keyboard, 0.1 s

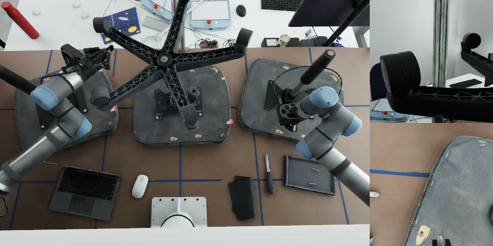R 472 999 342, -6 100 4, -7 -4 100, 12. L -292 705 547, 56 22 80, 82 0 -57, 0. Camera 1131, 0 95 32, 100 0 0

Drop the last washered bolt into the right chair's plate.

R> a6 f3 w16 i1 q1 l8 x12
